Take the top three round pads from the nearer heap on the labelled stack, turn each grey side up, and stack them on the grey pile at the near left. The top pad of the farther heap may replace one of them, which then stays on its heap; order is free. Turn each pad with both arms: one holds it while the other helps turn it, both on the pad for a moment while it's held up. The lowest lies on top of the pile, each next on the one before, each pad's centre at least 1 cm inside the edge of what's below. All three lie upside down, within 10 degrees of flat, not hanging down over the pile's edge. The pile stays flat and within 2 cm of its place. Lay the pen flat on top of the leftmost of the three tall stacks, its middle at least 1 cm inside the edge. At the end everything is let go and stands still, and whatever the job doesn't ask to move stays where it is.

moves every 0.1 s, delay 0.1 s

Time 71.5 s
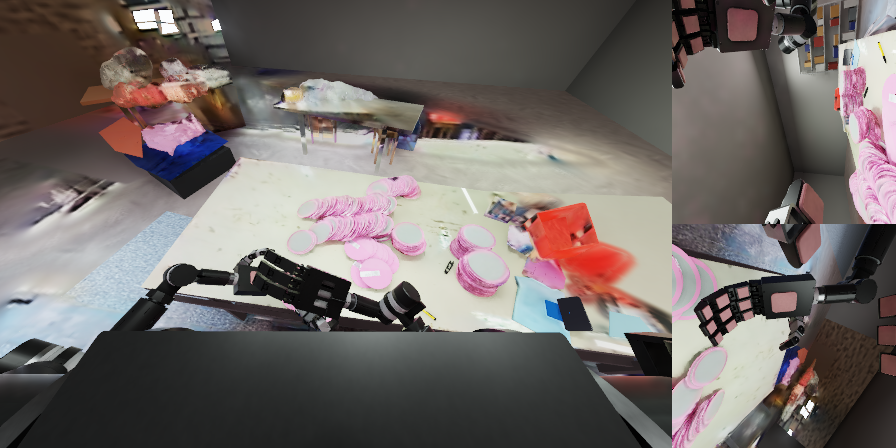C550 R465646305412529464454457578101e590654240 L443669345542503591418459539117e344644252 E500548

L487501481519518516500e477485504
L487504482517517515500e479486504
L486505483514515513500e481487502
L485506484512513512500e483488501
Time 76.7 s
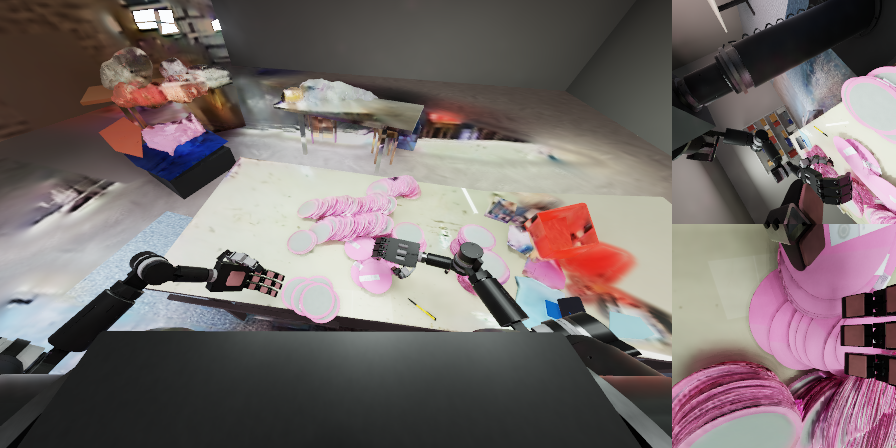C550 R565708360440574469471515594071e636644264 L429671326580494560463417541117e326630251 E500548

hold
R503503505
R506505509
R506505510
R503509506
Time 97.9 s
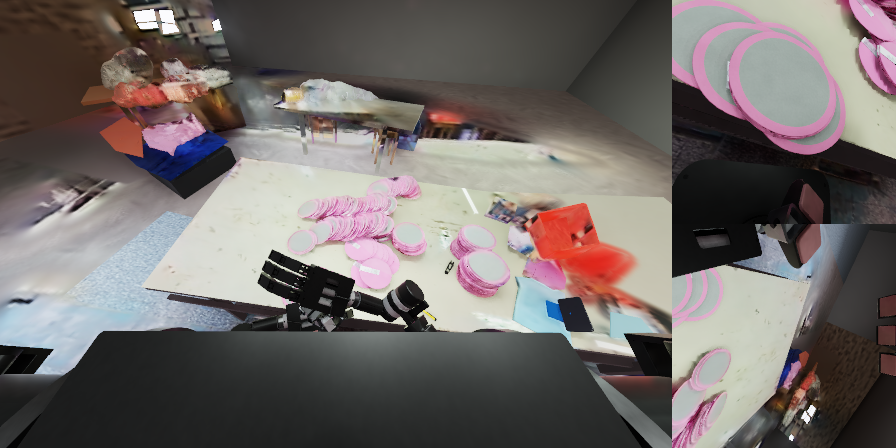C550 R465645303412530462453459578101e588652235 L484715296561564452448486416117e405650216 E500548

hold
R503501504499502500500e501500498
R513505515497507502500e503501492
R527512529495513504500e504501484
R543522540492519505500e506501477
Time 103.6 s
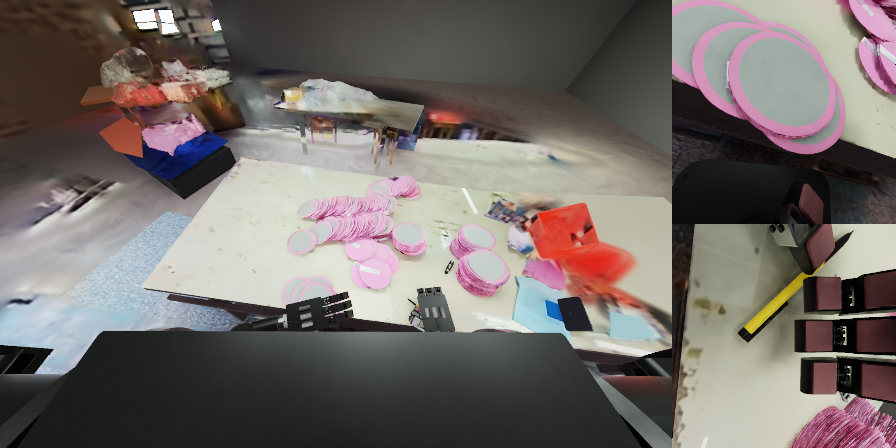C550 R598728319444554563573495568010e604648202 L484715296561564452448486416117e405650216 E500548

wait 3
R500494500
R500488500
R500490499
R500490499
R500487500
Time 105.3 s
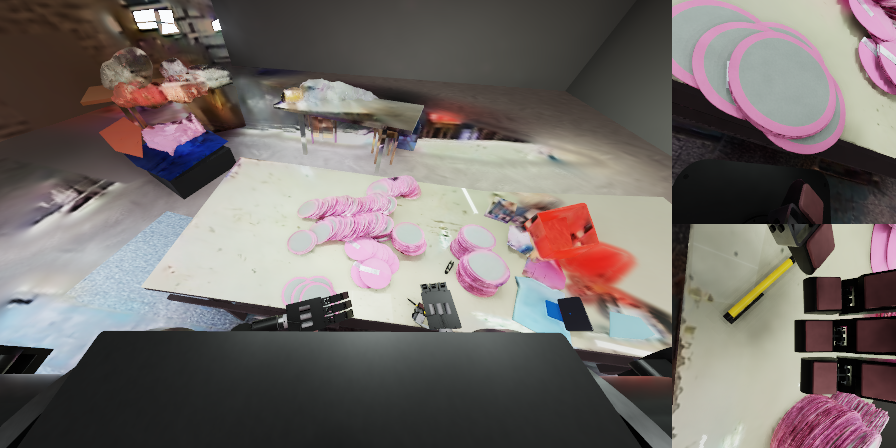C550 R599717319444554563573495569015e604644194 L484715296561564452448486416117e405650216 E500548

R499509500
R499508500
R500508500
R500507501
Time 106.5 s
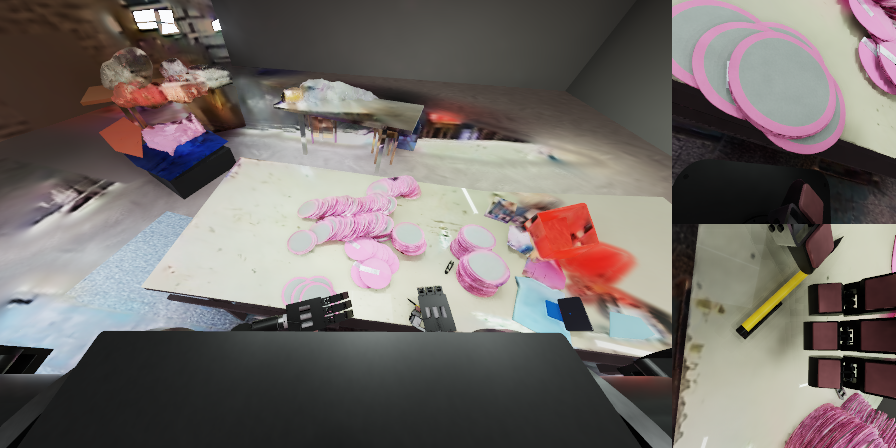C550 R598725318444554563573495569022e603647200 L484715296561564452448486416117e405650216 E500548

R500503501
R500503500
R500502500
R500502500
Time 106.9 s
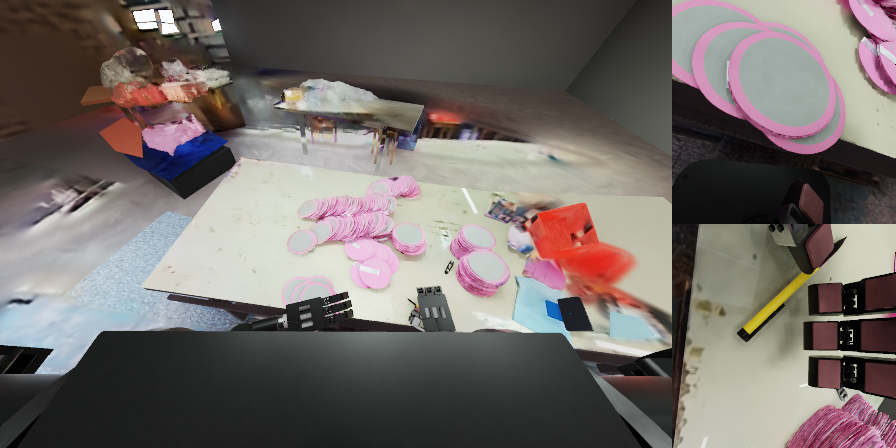C550 R598726318444554563573495569022e603647201 L484715296561564452448486416117e405650216 E500548

R500502500
R500502501
R500503501
R500503500
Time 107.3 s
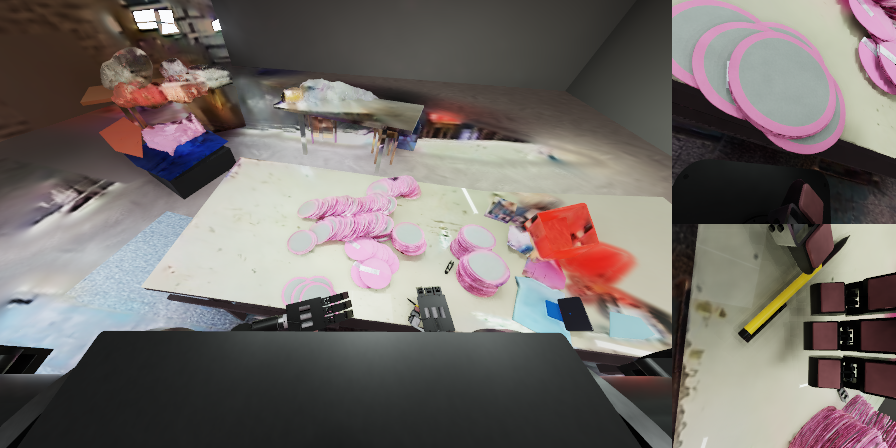C550 R598727318444554563573495569022e603648201 L484715296561564452448486416117e405650216 E500548

R500502500
R500502500
R500503500
R500502500
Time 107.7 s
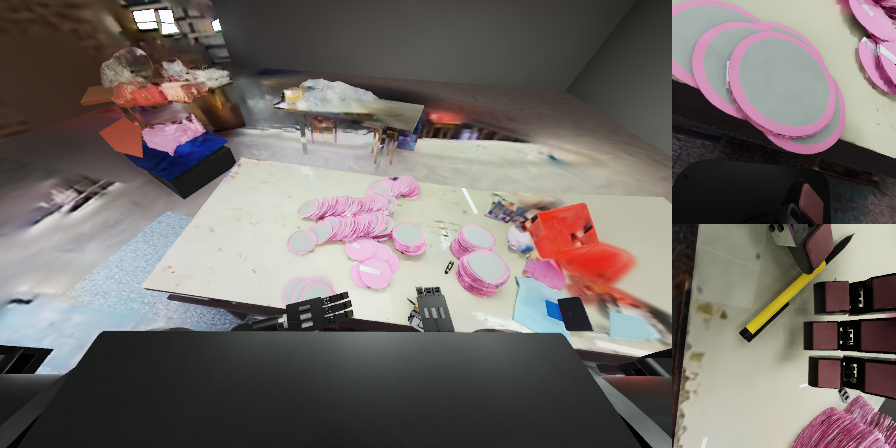C550 R598728318444554563573495568022e603648202 L484715296561564452448486416117e405650216 E500548

hold
hold
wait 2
R500500500500500500488
R500500500500500500488
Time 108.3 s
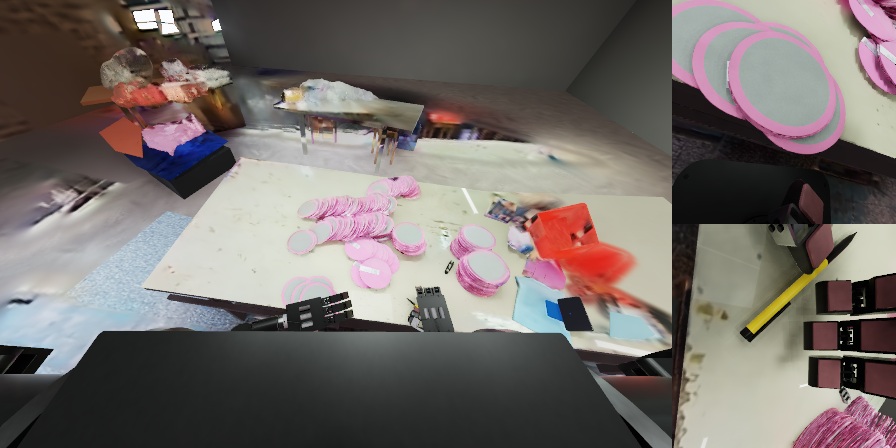C550 R598729318444554563573495569010e603648203 L484715296561564452448486416117e405650216 E500548

hold
hold
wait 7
R500494500
R500488500
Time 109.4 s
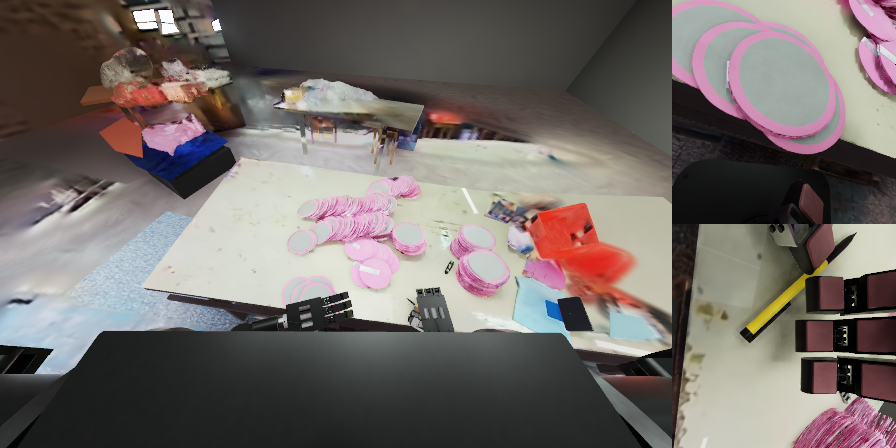C550 R598728318444554563573495568011e603648202 L484715296561564452448486416117e405650216 E500548

R500487499
R500487500
R500487500
R500487499
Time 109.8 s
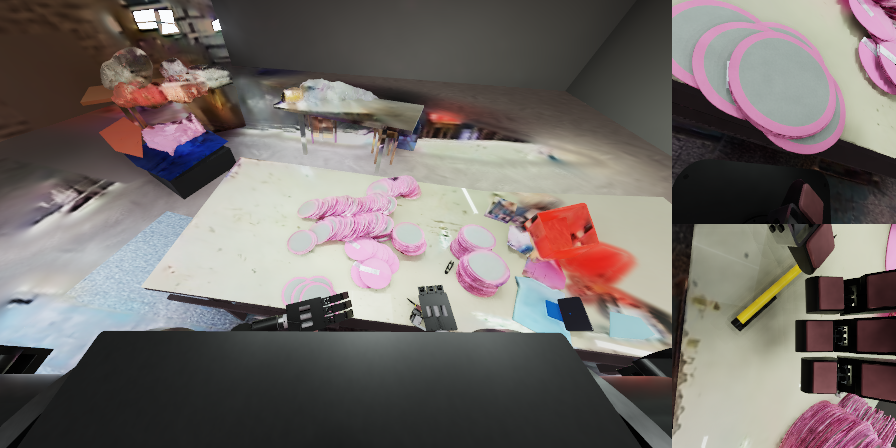C550 R598721319444554563573495568011e603646197 L484715296561564452448486416117e405650216 E500548

R499487499
R499489500
R500495500
hold
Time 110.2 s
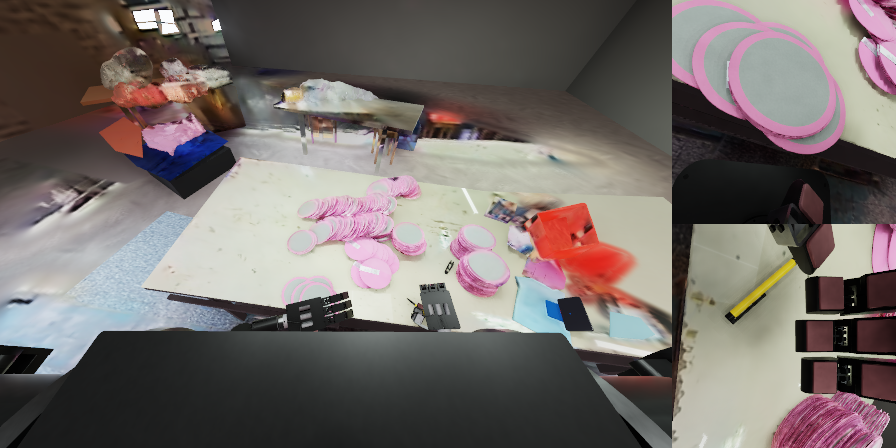C550 R598717319444554563573495569011e603644194 L484715296561564452448486416117e405650216 E500548

hold
hold
R499501500500500500540
R499502500500501500540
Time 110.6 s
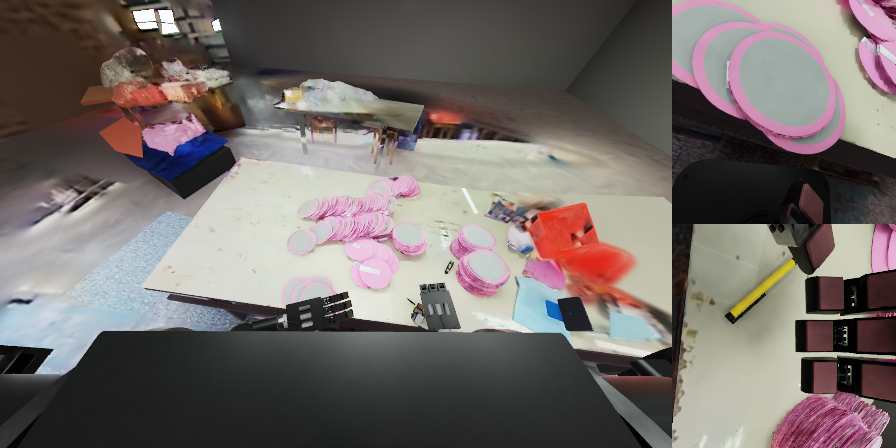C550 R598717318444554563573495569040e603644194 L484715296561564452448486416117e405650216 E500548

R499502501500501500521
R498501501500501500509
hold
hold
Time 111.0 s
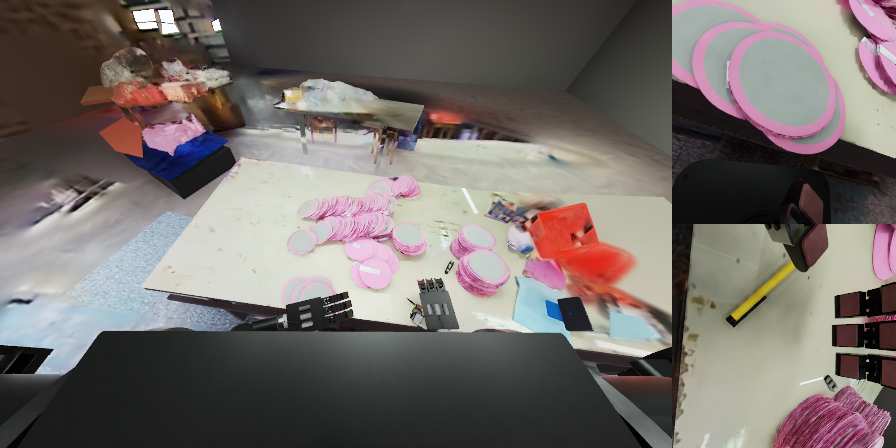C550 R597718319445554564574495568061e602645194 L484715296561564452448486416117e405650216 E500548

hold
hold
R500504500500500500469
R500507500500500500469
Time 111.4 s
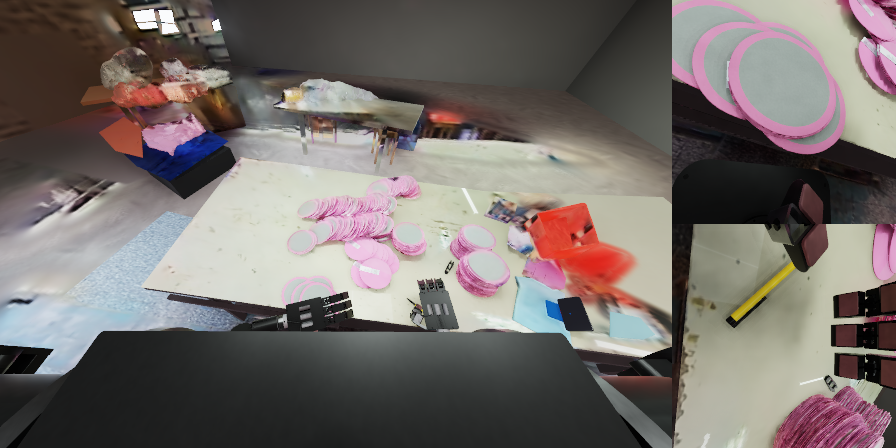C550 R597718319445554564574495567044e602645194 L484715296561564452448486416117e405650216 E500548

R500506500
R500505500
R500505501
R500504501
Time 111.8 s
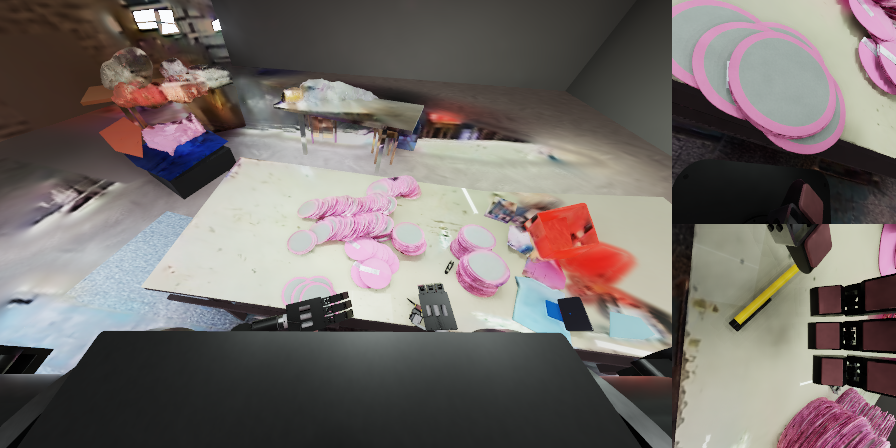C550 R597721319445554564574495567029e602645196 L484715296561564452448486416117e405650216 E500548

R500504500
R500504500
R500504500
R500504500
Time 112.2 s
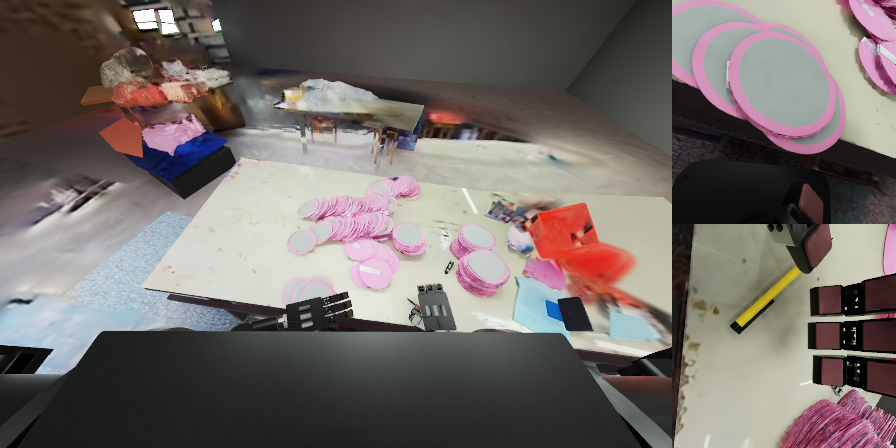C550 R597722319445554564574495567029e602646198 L484715296561564452448486416117e405650216 E500548

R500503500
R500502500
R500502500
R500503500
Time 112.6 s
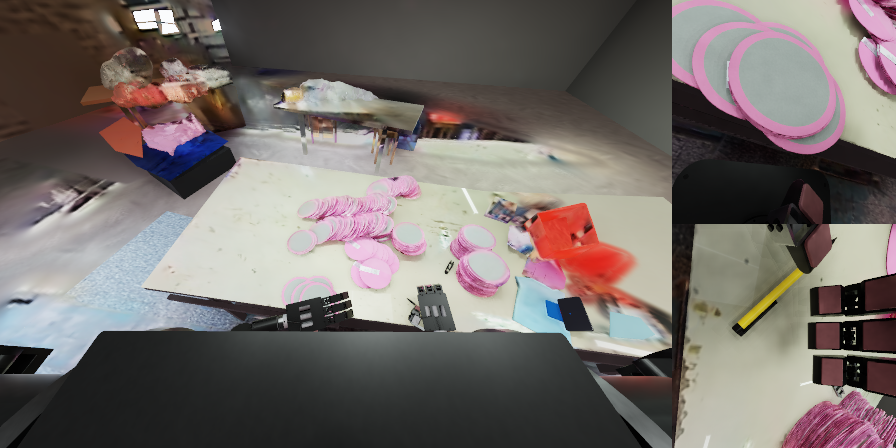C550 R597724319445554564574495567029e602646199 L484715296561564452448486416117e405650216 E500548

R500503500
R500502500
R500502500
R500503500
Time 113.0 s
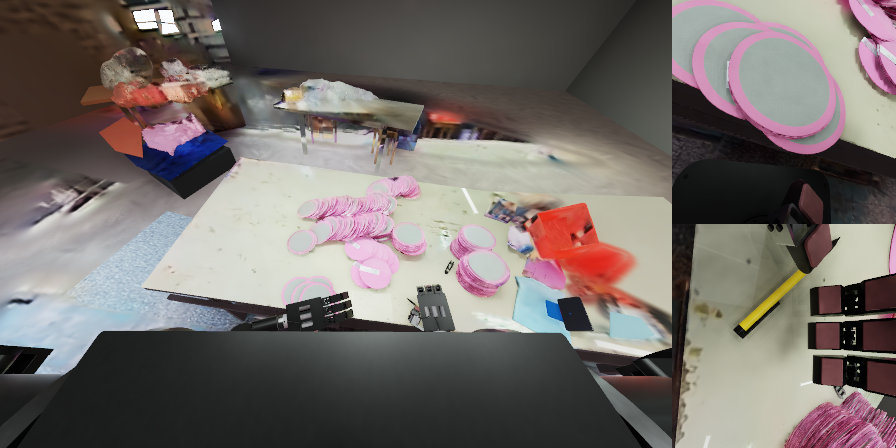C550 R597725319445554564574495567029e602647200 L484715296561564452448486416117e405650216 E500548

R500503501
R500502501
R500502500
R500502500
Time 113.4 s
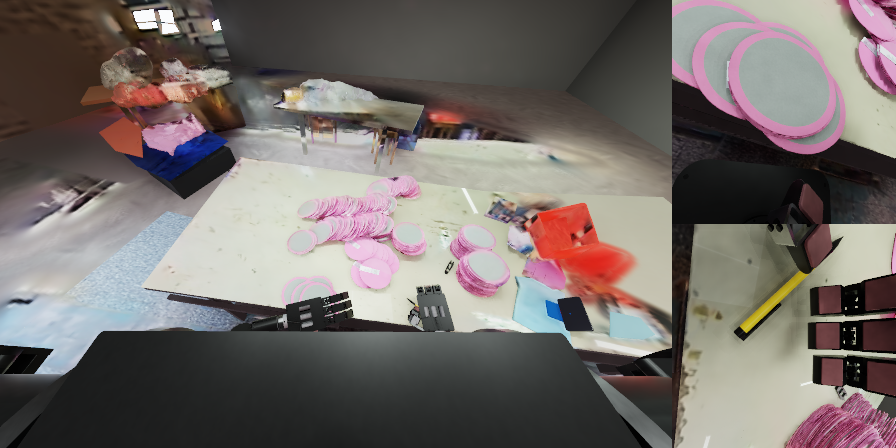C550 R597726319445554564574495567029e602647200 L484715296561564452448486416117e405650216 E500548

hold
hold
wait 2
R501501500
R501502500
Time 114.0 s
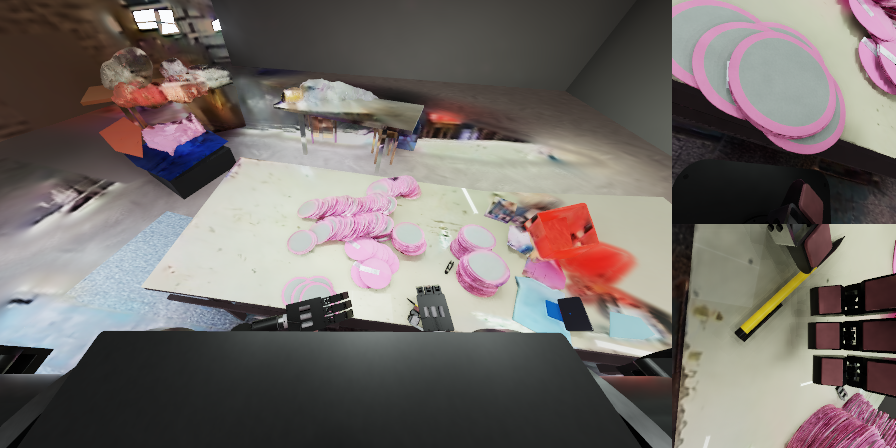C550 R597726319445554564574495567029e602647201 L484715296561564452448486416117e405650216 E500548

R500502500
R500503500
R500503500
R500502500
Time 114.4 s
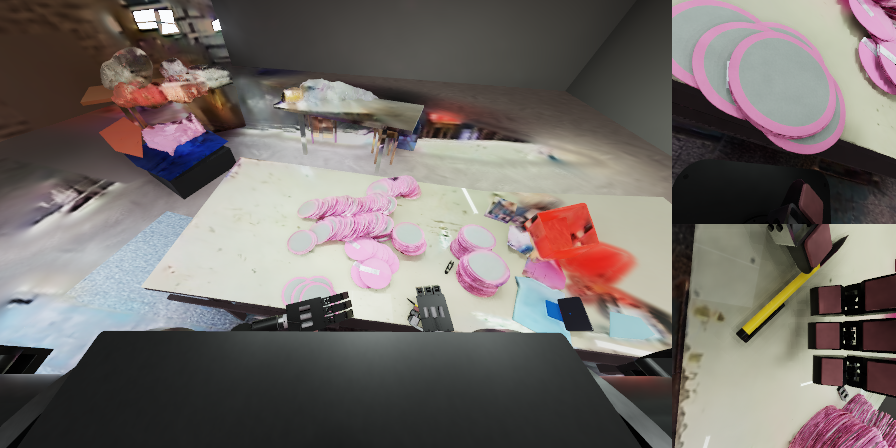C550 R597727319445554564574495567029e602648202 L484715296561564452448486416117e405650216 E500548

R500502500
R501503500
R501503500
hold
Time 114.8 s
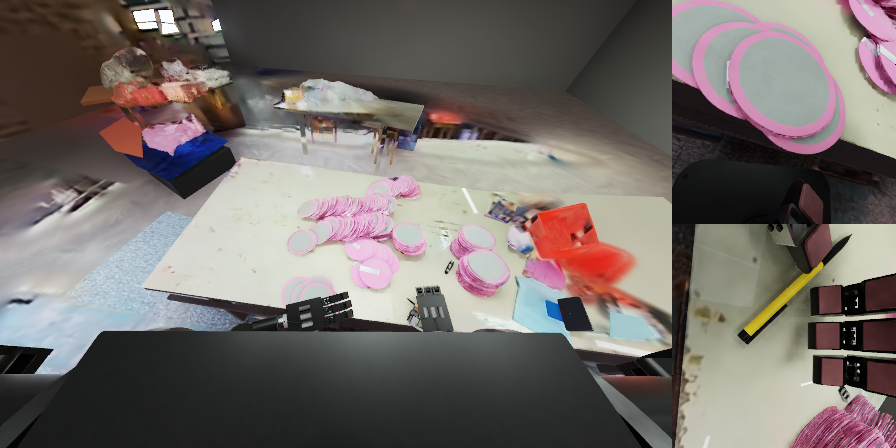C550 R597728319445554564574495567029e602648202 L484715296561564452448486416117e405650216 E500548

hold
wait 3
R500501500500500500481
R500500500500500500481
hold
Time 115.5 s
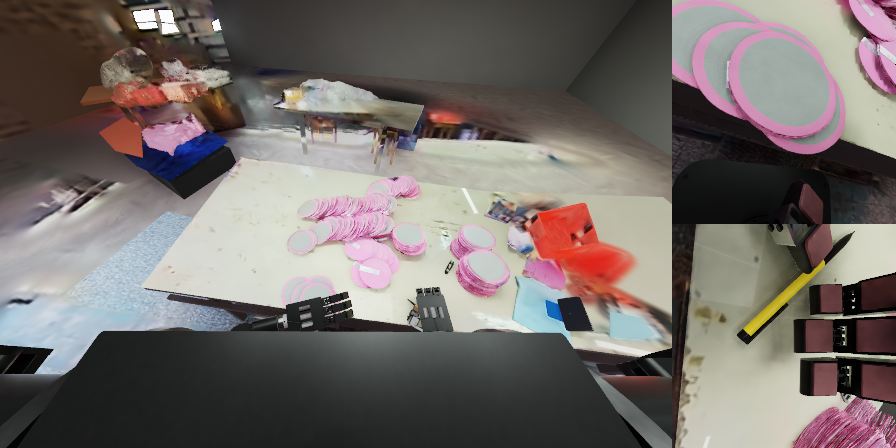C550 R597728319445554564574495567011e602648203 L484715296561564452448486416117e405650216 E500548

hold
hold
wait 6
R500495500
R500489500
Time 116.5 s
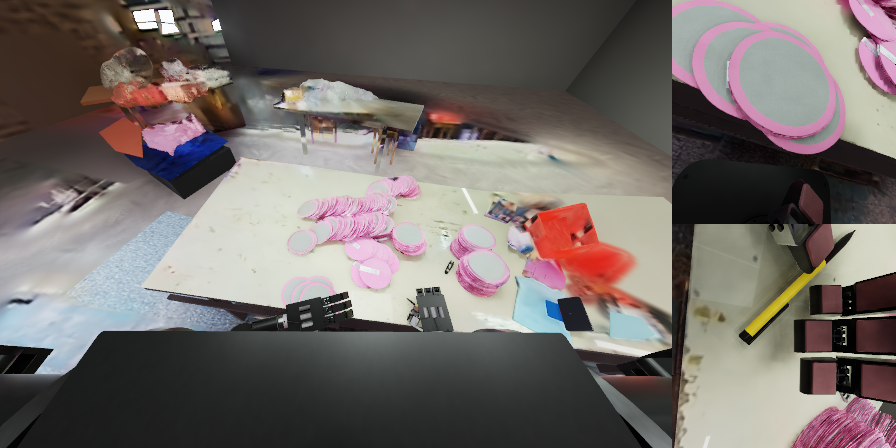C550 R598727319445554564574495567011e602647202 L484715296561564452448486416117e405650216 E500548

R499486500
R499486500
R500487500
R500486500
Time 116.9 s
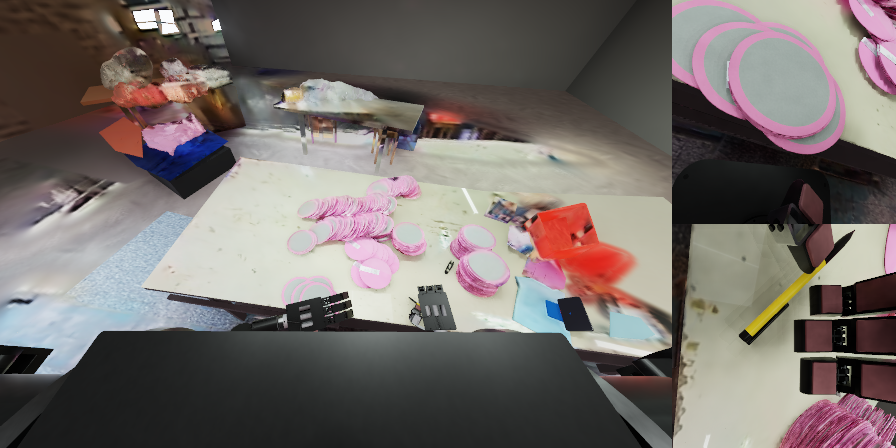C550 R598721319445554564574495567011e602646197 L484715296561564452448486416117e405650216 E500548

R500486499
R500490499
R500496500
hold
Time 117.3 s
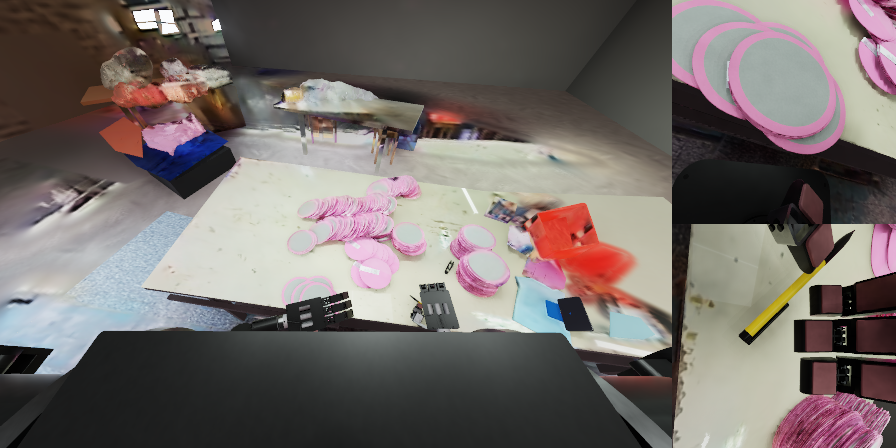C550 R598717319445554564574495567011e602644194 L484715296561564452448486416117e405650216 E500548

hold
hold
R498500502e500500501
R494498508500498501500e499502504
R488496515501495501500e498504509
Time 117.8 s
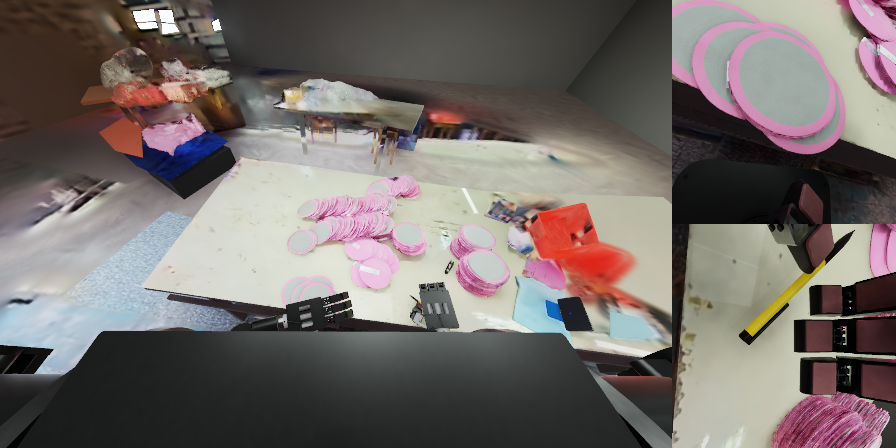C550 R597717320444554563573496568011e602645195 L484715296561564452448486416117e405650216 E500548

R484494522501494500500e497506514
R481493528501493500500e496507519
R479491533502492501500e495508523
R479490537501492500500e495508527
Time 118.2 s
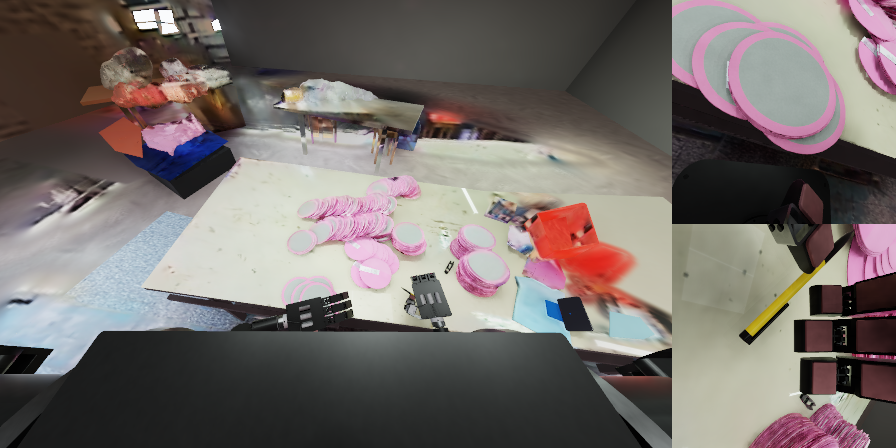C550 R589715330437552558566496575011e600647201 L484715296561564452448486416117e405650216 E500548

R480489540501492499500e494508529
R481487542501492499500e494507533
R485486544500492498500e494506534
R489484546500493497500e493505536
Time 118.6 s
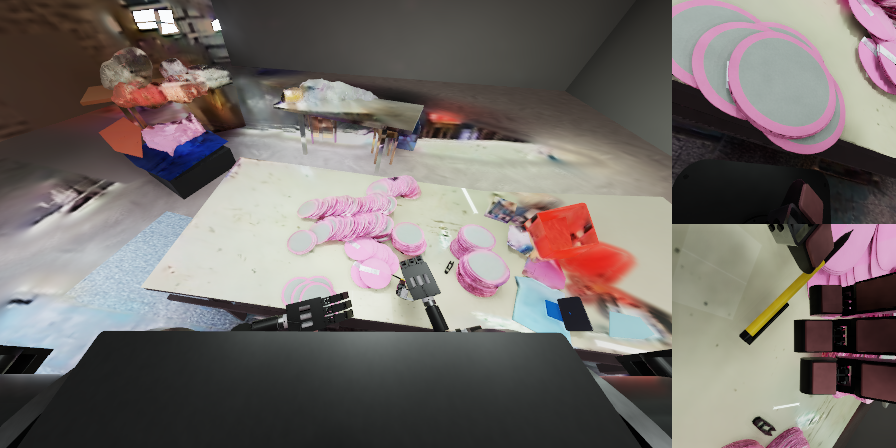C550 R580710347430553549555495583011e598650214 L484715296561564452448486416117e405650216 E500548

R495482548499496496500e493503537
R500479548499497496500e493502538
R504476547500498496500e493500538
R510475547499500496500e493498537
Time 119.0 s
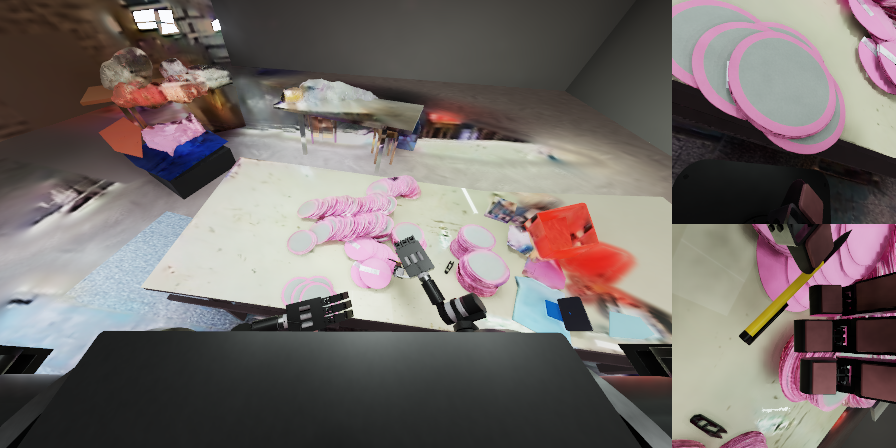C550 R578703367430557543549495587010e595651230 L484715296561564452448486416117e405650216 E500548

R514472545499502496500e493496536
R517468544501503496500e493495534
R519467541501504497500e494494533
R521467537501505497500e494493530
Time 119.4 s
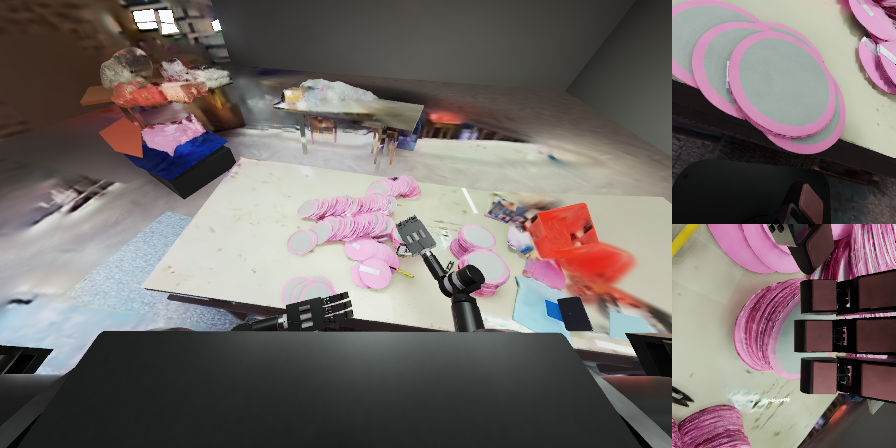C550 R585691386434561544551493585010e592650246 L484715296560564452448486416117e405650216 E500548

R520467532501505497500e494493527
R519468528501505498500e495493523
R517472523502505498500e496493520
R514476518502504499500e497494515
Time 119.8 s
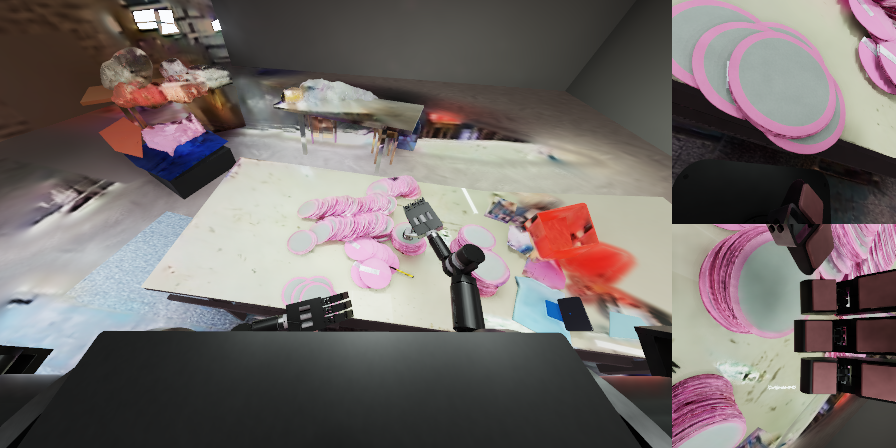C550 R595676400441563551559490580010e590646257 L484715296560564452448486416117e405650216 E500548

R510482513e498496511
R506490507501501500500e499498506
R502497502e499500501
hold
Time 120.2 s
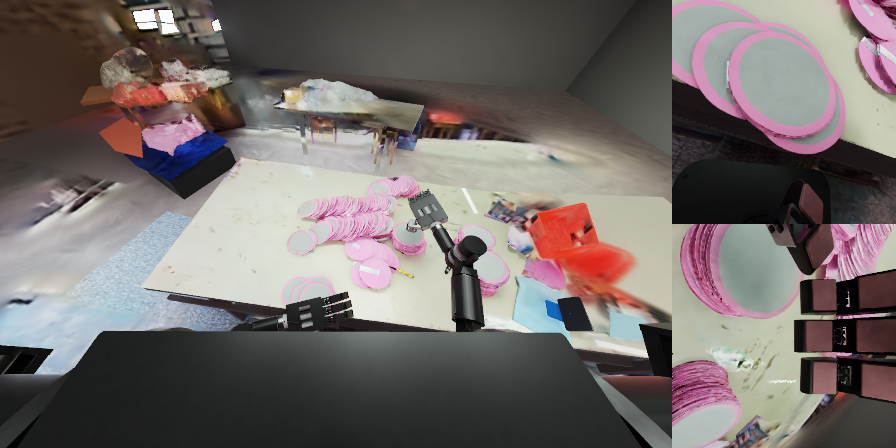C550 R598671404442562553560489579010e590645261 L484715296560564452448486416117e405650216 E500548

hold
hold
hold
R499499497500500500540
R497499493500500500540
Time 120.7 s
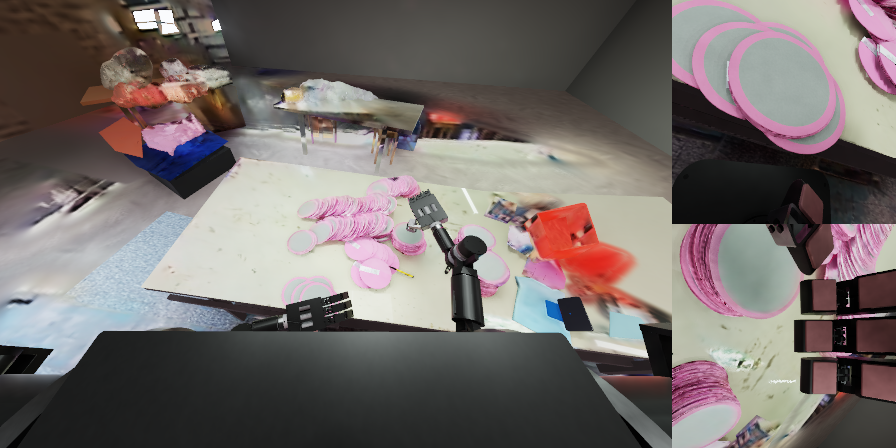C550 R598671404442562553560489579025e589645261 L484715296560564452448486416117e405650216 E500548

R497500492500500500516
R498500493500500500505
R498500494
R498500494
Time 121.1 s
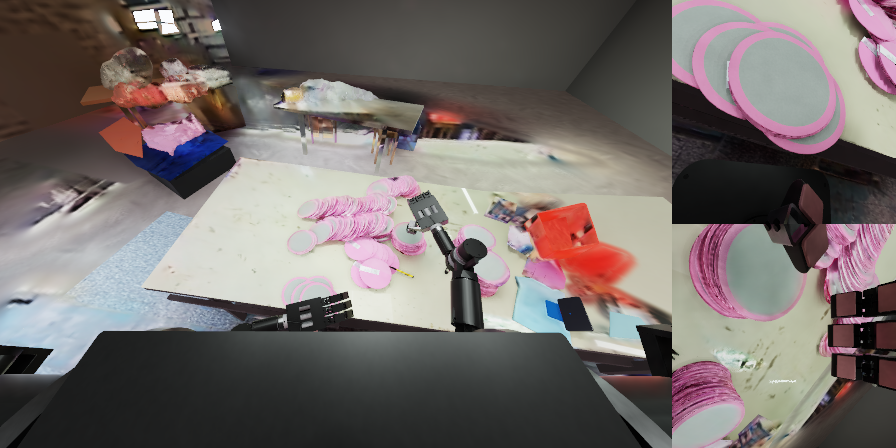C550 R597670400442562553560489579056e588645258 L484715296560564452448486416117e405650216 E500548

R498500495
R498500496
R498500496
R498500496
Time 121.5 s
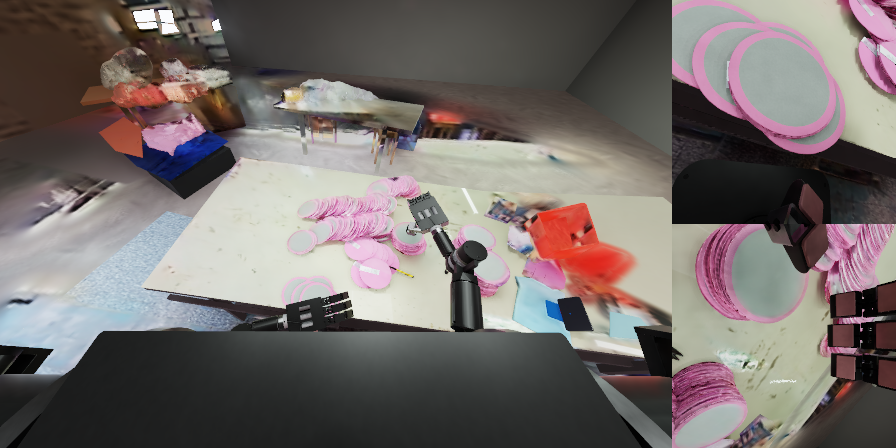C550 R596670399442562553560489579056e587646256 L484715296560564452448486416117e405650216 E500548

R499500496
R499500497e505503495
R499500498e506503496
R499501498
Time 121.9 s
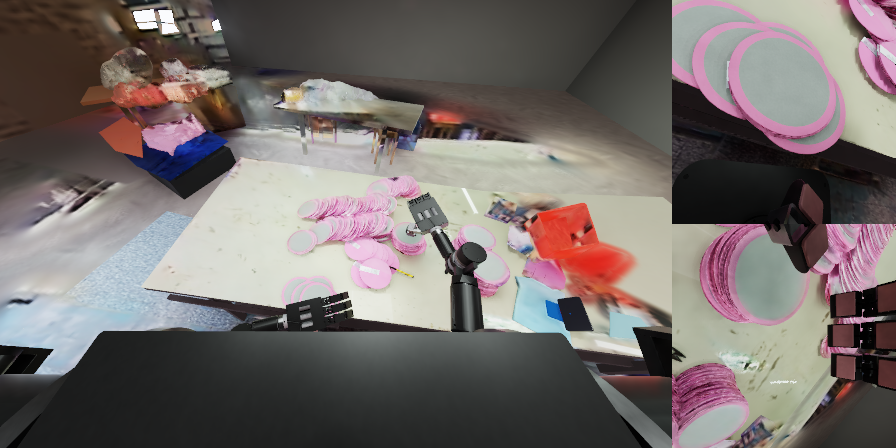C550 R595670397442562553560489579056e587646254 L484715296560564452448486416117e405650216 E500548

R499500497
R499500497
R499500498
R500500498
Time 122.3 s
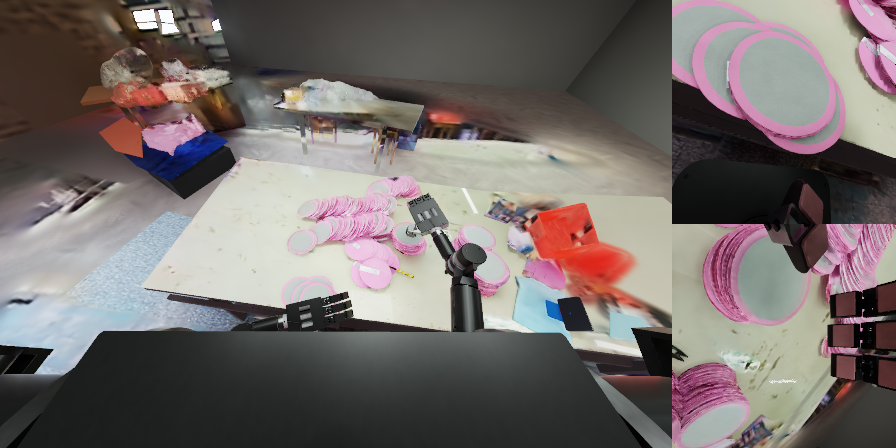C550 R595670396442562553560489579056e587647253 L484715296560564452448486416117e405650216 E500548

R499500498
R499500498
R499500498
R499501497e505503496
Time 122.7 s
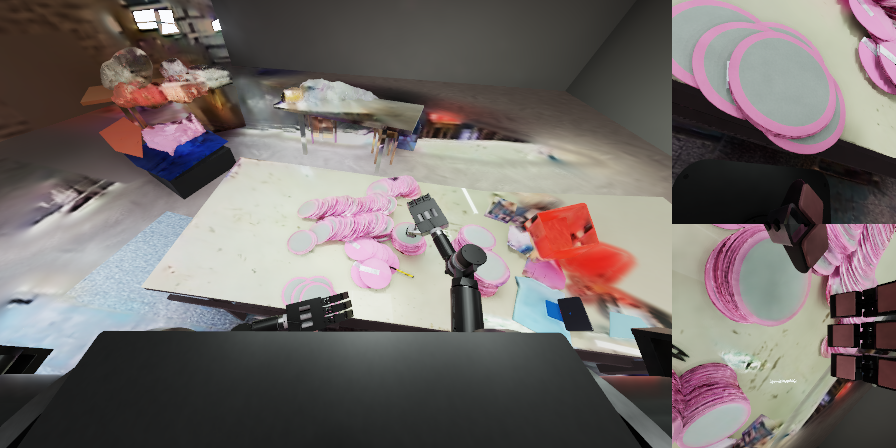C550 R595670395442562553560489579056e587647252 L484715296560564452448486416117e405650216 E500548

R499501497e506503496
hold
hold
hold
